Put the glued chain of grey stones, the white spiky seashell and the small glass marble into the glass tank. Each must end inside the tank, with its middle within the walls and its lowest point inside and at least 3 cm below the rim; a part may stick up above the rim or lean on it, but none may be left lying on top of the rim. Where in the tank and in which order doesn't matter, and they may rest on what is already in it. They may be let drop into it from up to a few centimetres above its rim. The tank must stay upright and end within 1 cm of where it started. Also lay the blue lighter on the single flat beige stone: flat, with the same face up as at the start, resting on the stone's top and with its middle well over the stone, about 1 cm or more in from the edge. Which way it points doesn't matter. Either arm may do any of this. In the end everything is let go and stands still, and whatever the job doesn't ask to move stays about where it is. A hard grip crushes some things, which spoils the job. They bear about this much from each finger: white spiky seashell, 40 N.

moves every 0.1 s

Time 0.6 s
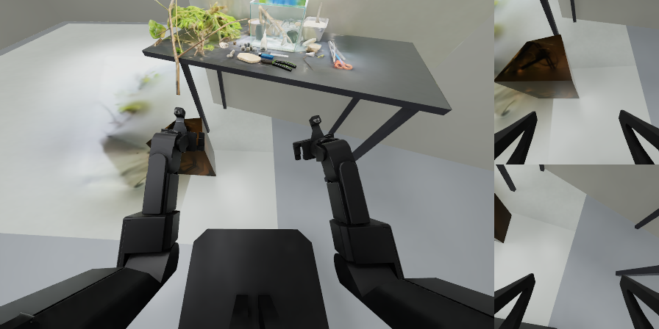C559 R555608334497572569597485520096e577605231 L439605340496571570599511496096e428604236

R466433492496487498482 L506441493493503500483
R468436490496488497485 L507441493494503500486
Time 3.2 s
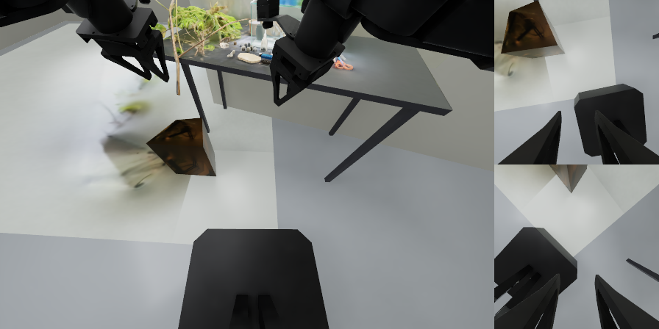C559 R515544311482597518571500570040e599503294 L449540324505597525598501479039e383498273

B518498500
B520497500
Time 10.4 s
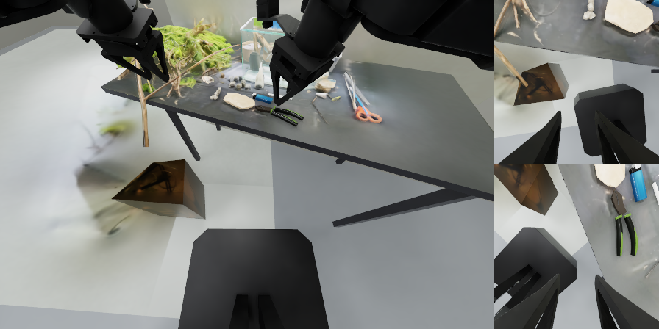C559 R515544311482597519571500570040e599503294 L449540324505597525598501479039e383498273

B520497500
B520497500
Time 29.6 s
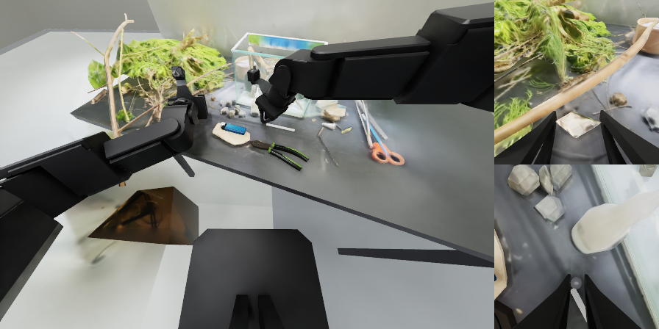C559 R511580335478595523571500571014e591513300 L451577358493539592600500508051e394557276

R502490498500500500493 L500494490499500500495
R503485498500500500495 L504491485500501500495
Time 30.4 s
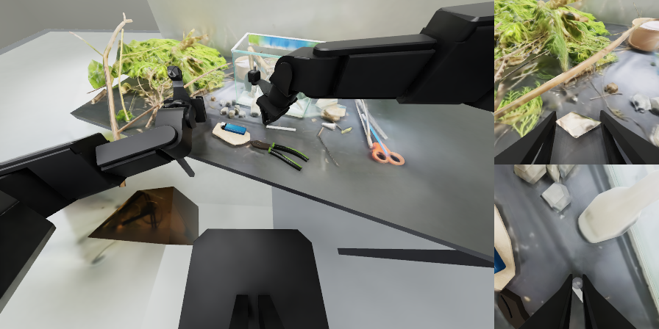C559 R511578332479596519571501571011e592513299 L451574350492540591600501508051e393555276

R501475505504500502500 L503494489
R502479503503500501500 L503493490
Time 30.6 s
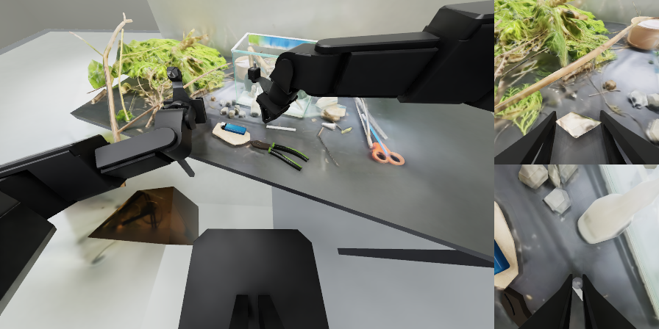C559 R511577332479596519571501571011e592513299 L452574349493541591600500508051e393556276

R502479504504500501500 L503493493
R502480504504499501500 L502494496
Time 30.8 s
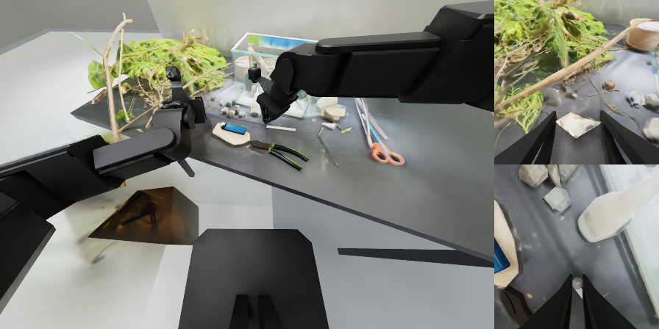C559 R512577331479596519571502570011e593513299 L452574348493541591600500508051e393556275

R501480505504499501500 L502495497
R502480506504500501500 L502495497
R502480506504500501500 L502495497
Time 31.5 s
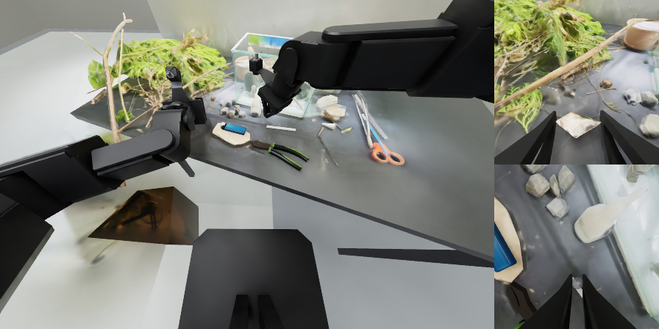C559 R512573333478595522571500571011e594510298 L452573347494540591600500507051e392555275

R500498500 L500498500
R500498501
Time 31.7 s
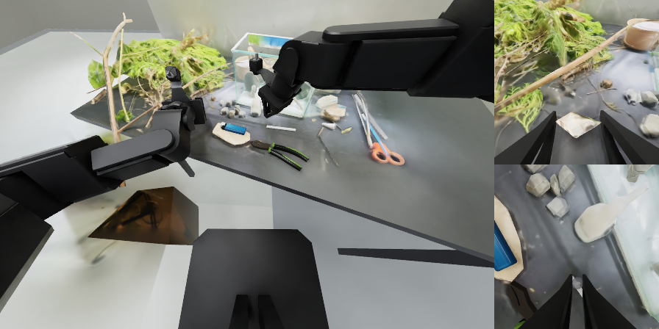C559 R512572333478595522571500571011e594510298 L452573347494540591600500507051e392555275

hold
hold
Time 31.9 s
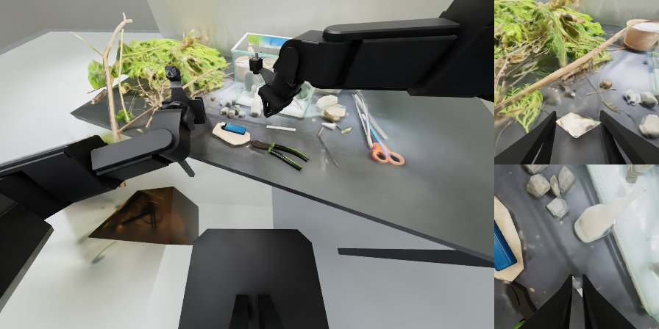C559 R512572333478595522571500571011e594510298 L452573347494540591600500507051e392555275

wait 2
R505484501502499501500 L510488501498503500500
R510469503503498502500 L521477502495507500500
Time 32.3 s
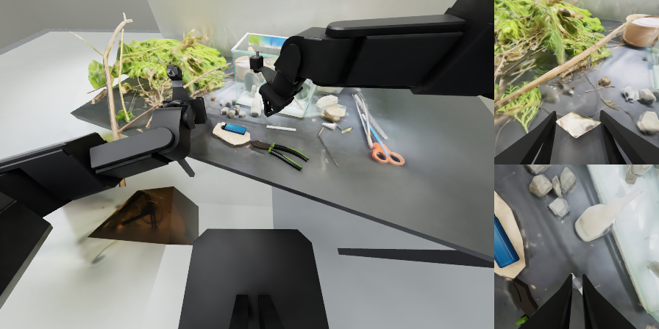C559 R513569333478595522570500572011e595508297 L454571347495544590600501505051e392552277

R516452506506497504500 L533460507495511499500
R518448508506496505500 L539458507493512499500
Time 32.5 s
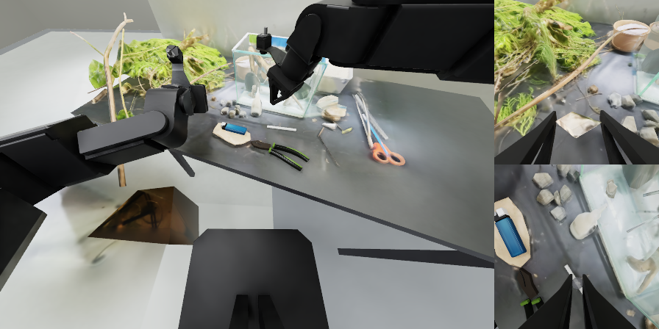C559 R516559334474593525567499574011e600504294 L458564348501548588600501498051e393545282

R521448510506495505500 L543458508493513499500e517474526
R521449515506496505500 L546459508493514499500e520478524
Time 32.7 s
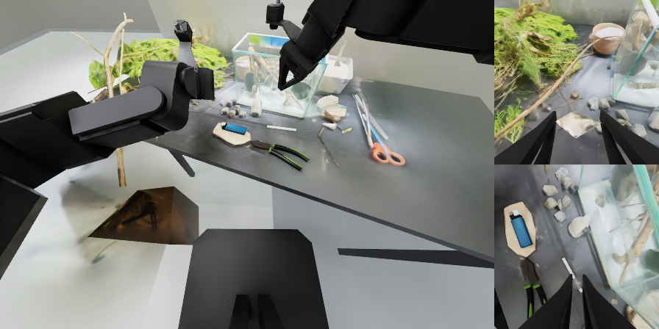C559 R520549334469592526563499578011e605500289 L468556348510554583599501487051e396539286

R525456524506498505500e521493482 L540459512492511497500
R530461535506499506500e518497485 L536455518493510498500
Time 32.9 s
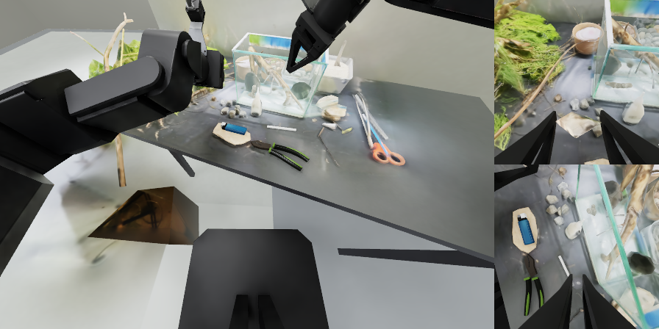C559 R523540337465589528559497581011e609498286 L476549349518560578597500477051e400534290

R532478538505500505500 L530459520495508498500
R531489539504502504500 L526469518494506498500
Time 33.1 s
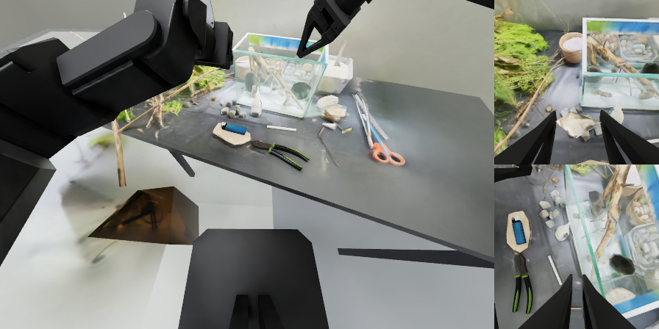C559 R529536344461587531557496582011e612498284 L482542352524563574595499470051e403529294

R527496535503501504500 L523476517493505499500
R522502530501502503500 L527478520494505499500
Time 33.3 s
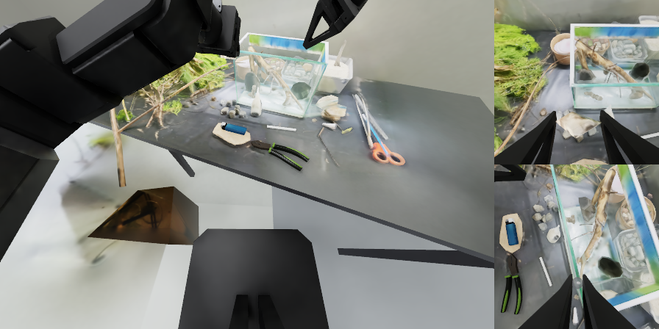C559 R533534349459585532556495583011e613498283 L487538354527566570594498466051e407526296

R520508525499504501500 L530481522494506498500
R516513521499503501500 L530487522493506498500
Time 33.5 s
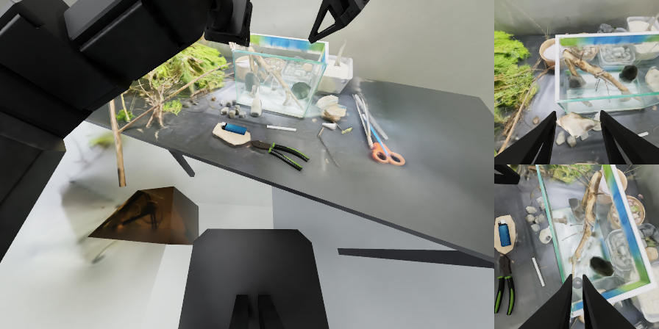C559 R536533353458584534556495582011e613498283 L493535357532569565591496460051e412523299

R510512513 L529492523493505498500e526484513
R506513507498502500500 L530496524493505498500e528484513
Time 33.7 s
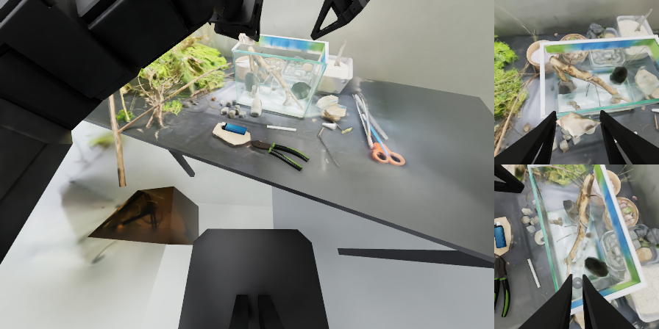C559 R537532355458584535557494582011e613498283 L499533360536571560589493455051e416521301

R503514503 L527498523494504500500
R502514503497501499520 L525506519495501500500
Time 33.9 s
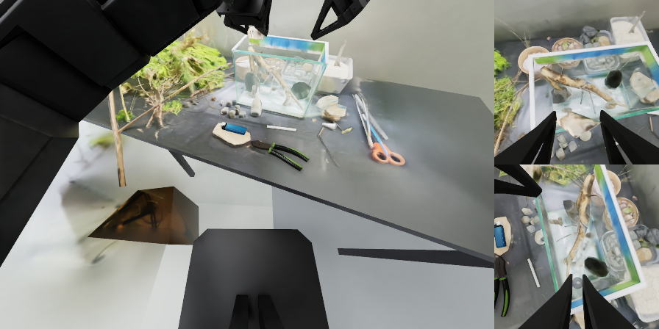C559 R537532355458584535557494582014e613498283 L505532363538573557587492452051e421519303

R502513502497501500520 L523507519
R507510496498501500513 L515505511
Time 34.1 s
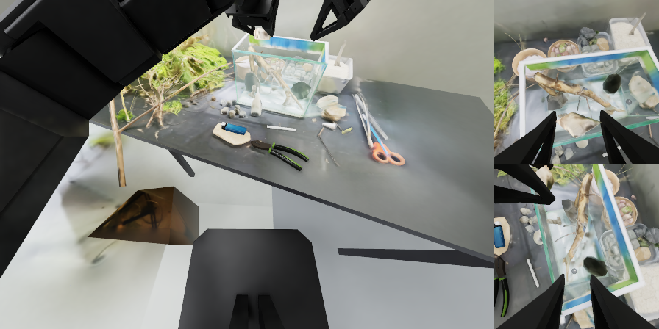C559 R538532355458584535558494582029e613498282 L509534366538574556587492452051e425518305

R512506488 L507502506
R521500479 L500500504499499499520
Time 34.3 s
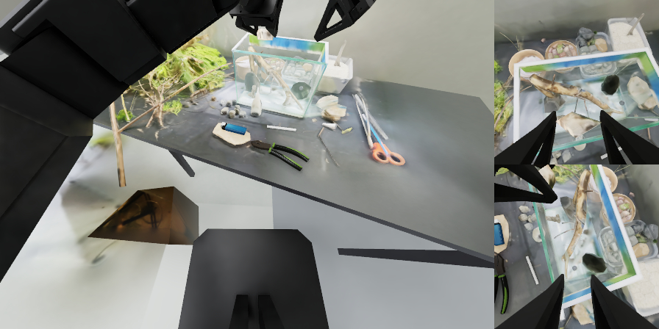C559 R541532354459584535559495581030e615499280 L510534366538574556587492452054e426518305

R521495473 L499501504499499499520
R512494480 L500501504499499499513e500494500
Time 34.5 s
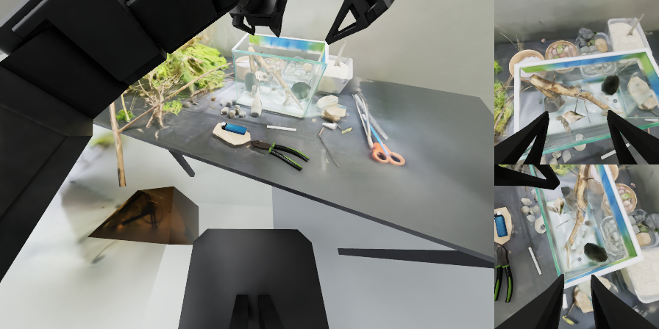C559 R546532349459585534559496580030e619499276 L510534366538574556587491452070e427518305

R502497489 L492498501e493492498
R497497495 L482494499
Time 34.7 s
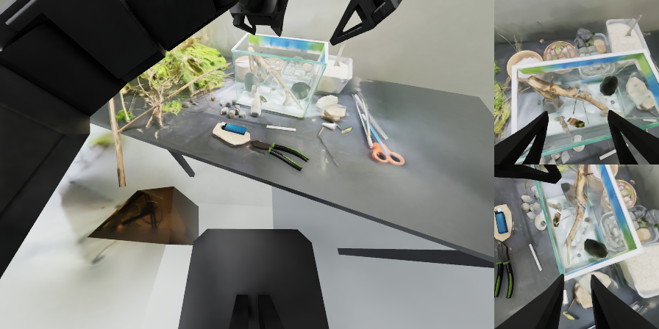C559 R547532348459585534559496580030e621499275 L509533366538574556587491452070e426517305

R496497496 L484494498
R495497497 L487494496
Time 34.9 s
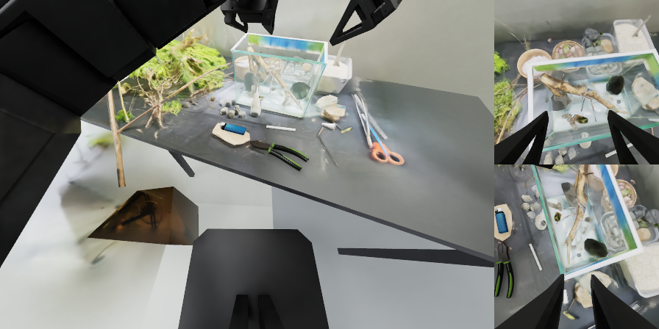C559 R547532348459585534559496580030e621499275 L505533367536574556588492454070e423516304

R495497497e498492500 L493493493
R497497498e498491499 L492492493
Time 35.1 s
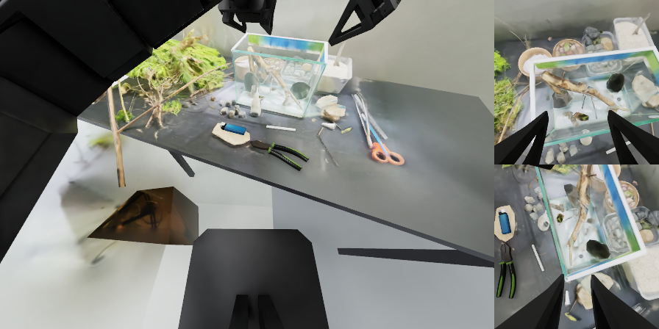C559 R546532348458584534559497581030e621499275 L503532366536574556588492454070e421516304

R500497499 L491492495
R500497500 L494492495
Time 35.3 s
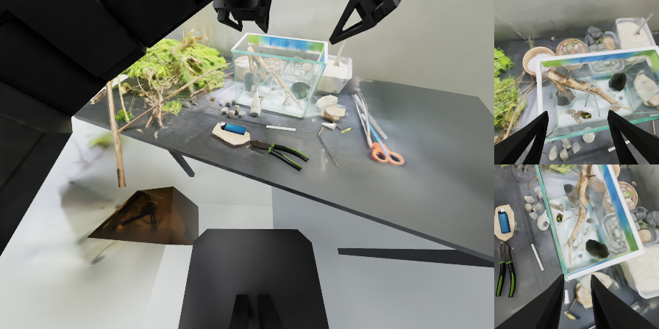C559 R546531348459584534559496581030e620498275 L501532366536574556588492454070e420515303

L496492495e492491496
L496492495e491490496
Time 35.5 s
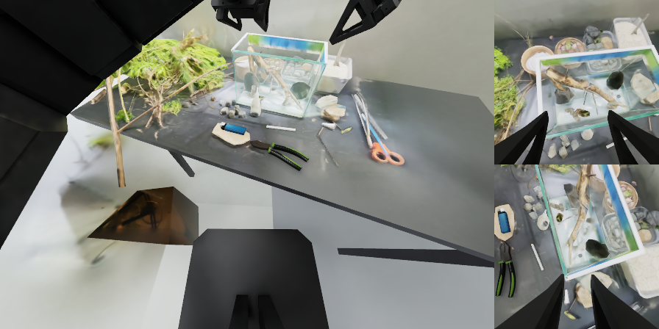C559 R547531347459585534559496581030e620498275 L501530365537574556588491453070e418514302

L492493496
L496499495
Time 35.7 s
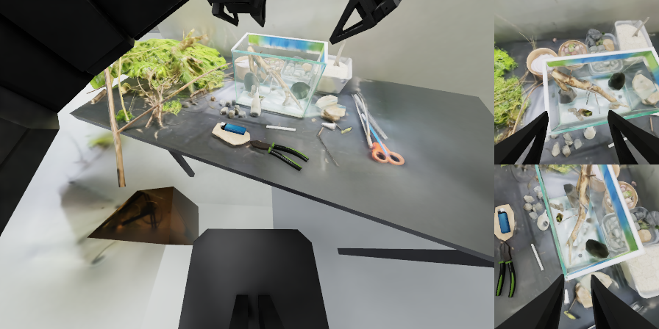C559 R547531347459585534559496581030e620497275 L499529365537574557588491454070e417513302

L500501496
L502501496
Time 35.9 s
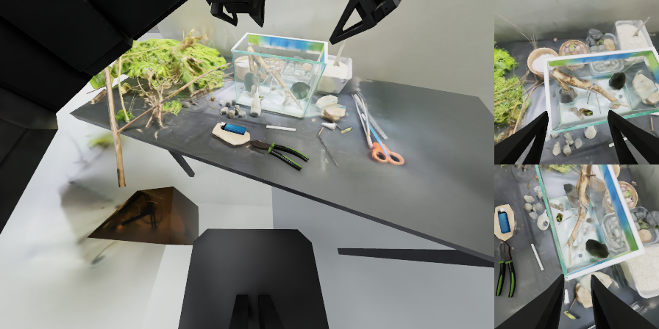C559 R546531347459585534559496581030e620497275 L498529365537574557588491454070e417513302

L502501496
L502501496
L502501496
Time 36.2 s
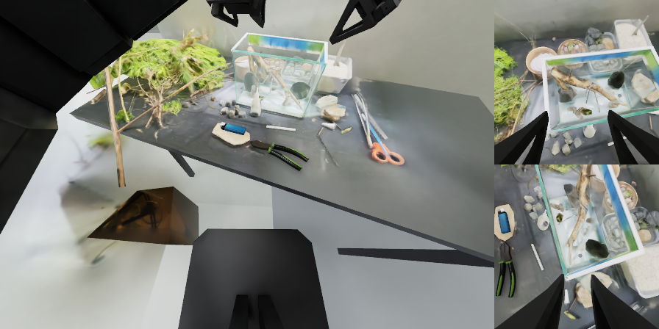C559 R546531347459585534559496581030e620497275 L499529365537574556588491453070e417513302

L501501498
hold
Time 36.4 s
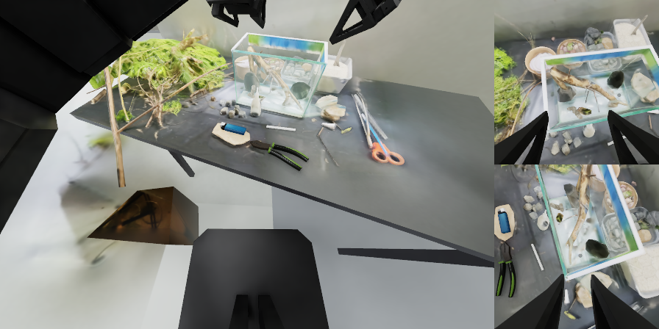C559 R546531347459585534559496581030e620497275 L499529364538574556588491453070e417513301

hold
hold
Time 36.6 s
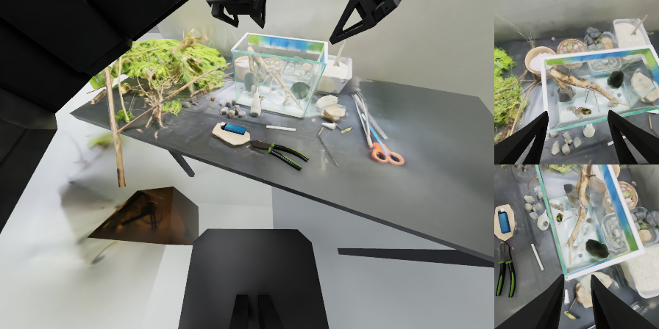C559 R546531347459585534559496581030e620497275 L499529364538574556588491453070e417513301

hold
hold
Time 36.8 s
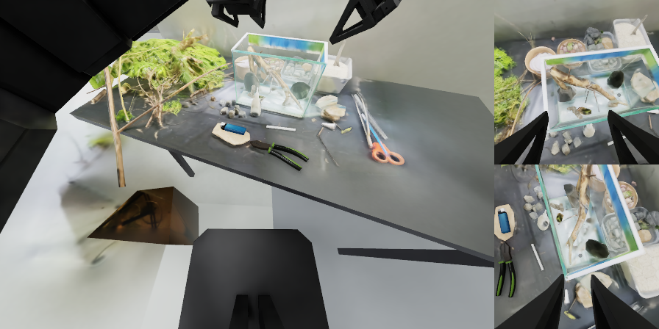C559 R546531347459585534559496581030e620497275 L499529364538574556588491453070e416513301

hold
hold
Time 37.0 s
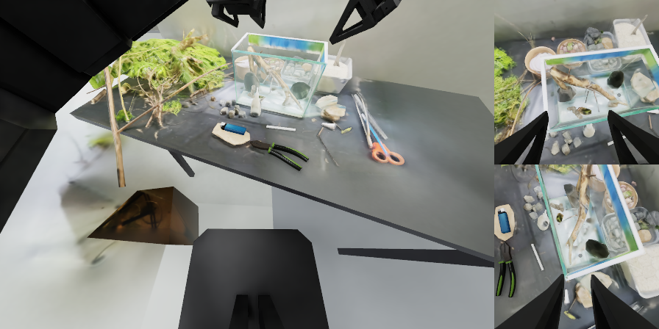C559 R546531347459585534559496581030e620497275 L499529364538574556588491453070e416513301

hold
hold
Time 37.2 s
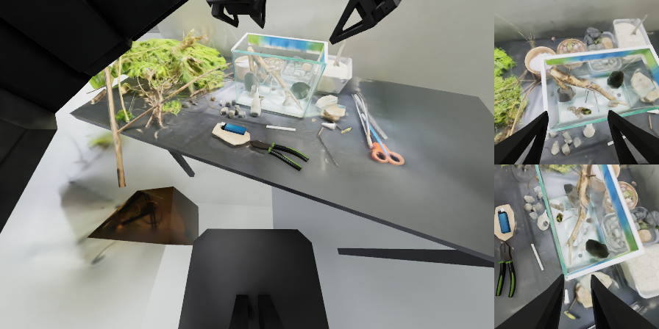C559 R546531347459585534559496581030e620497275 L499529364538574556588491453070e416513301

hold
hold
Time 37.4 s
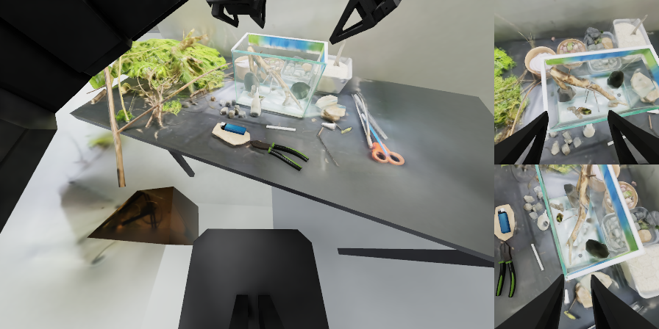C559 R546531347459585534559496581030e620497275 L499529364538574556588491453070e416513301

hold
hold
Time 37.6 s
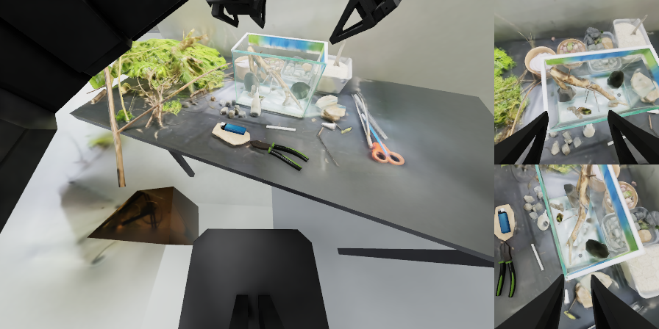C559 R546531347459585534559496581030e620497275 L499529364538574556588491453070e416513301

done
